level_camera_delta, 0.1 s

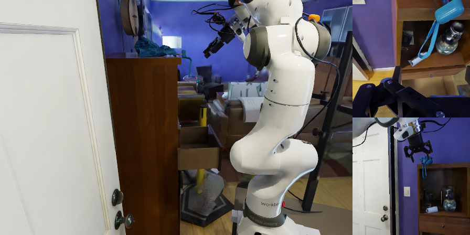R 145 95 1104, -71 70 11, 5 -11 99, 86. Camera 102, 0 37 93, 100 0 0

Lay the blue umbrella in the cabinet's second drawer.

R444450503494500499499
